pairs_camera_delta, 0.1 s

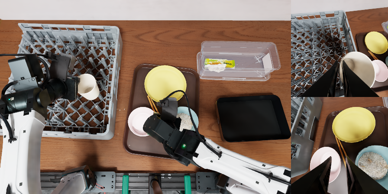R 51 69 711, -19 -35 92, 97 5 22, 33. L -234 -56 633, 21 -31 93, 97 20 -16, 9. Camera 791, -1 -34 -94

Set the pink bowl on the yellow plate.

R: position x=-2 y=+12 z=+25 rotation rx=-1.0 ry=+1.1 rz=+0.0 grip=-1 | L: rotation rx=-0.1 ry=-0.1 rz=+0.0 grip=-9
